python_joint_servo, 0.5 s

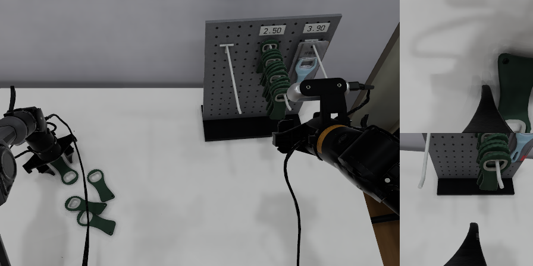R joints 37 73 -66 -29 50 43, 329 -169 351, 68 5 -73, 8 -100 0, 68. L joints 13 135 -91 2 48 -32, 428 406 14, 0 1 -100, 69 -73 -1, 49. Camera 7 23 844, 53 -1 -84, -1 -100 1
right.servo_j([0.637, 1.282, -1.146, -0.507, 0.879, 0.755])
right.gripper.move(0.068)
left.servo_j([0.224, 2.354, -1.590, 0.030, 0.835, -0.554])
left.gripper.move(0.049)

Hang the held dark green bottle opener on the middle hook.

right.servo_j([0.591, 1.324, -1.069, -0.173, 0.827, 1.164])
left.servo_j([0.210, 2.300, -1.584, 0.028, 0.889, -0.573])
left.gripper.move(0.017)
